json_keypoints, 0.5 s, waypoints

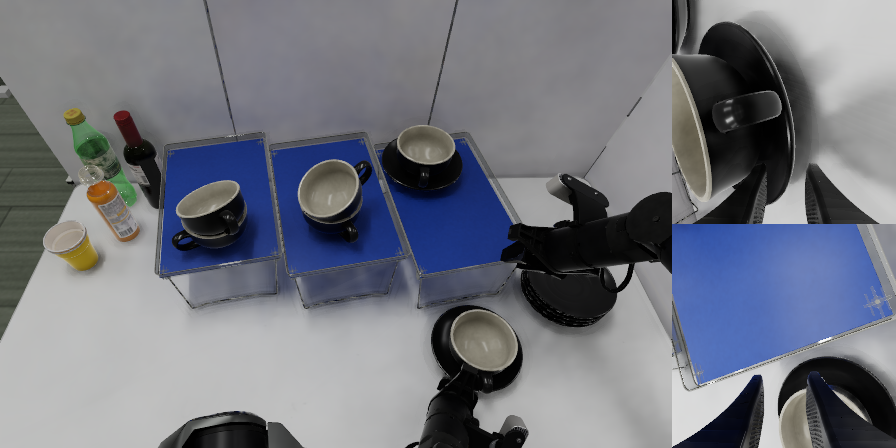R 357 -261 193, 40 36 -84, -15 -88 -45, 23. L 208 -176 46, 66 -35 -66, -58 32 -75, 21. Camera 1 8 732, 61 0 -79, 0 -100 0
{"right": {"points": [308.3, -304.9, 293.5, 359.8, -242.4, 202.4, 353.3, -280.2, 183.0]}, "left": {"points": [128.5, -134.3, 125.4, 195.8, -169.7, 30.3, 219.9, -182.9, 61.3]}}

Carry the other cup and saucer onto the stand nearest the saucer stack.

{"right": {"points": [264.4, -343.5, 246.5, 317.8, -269.3, 165.9, 308.2, -301.9, 140.7]}, "left": {"points": [123.5, -137.7, 124.9, 189.8, -175.0, 29.7, 214.2, -188.7, 61.4]}}
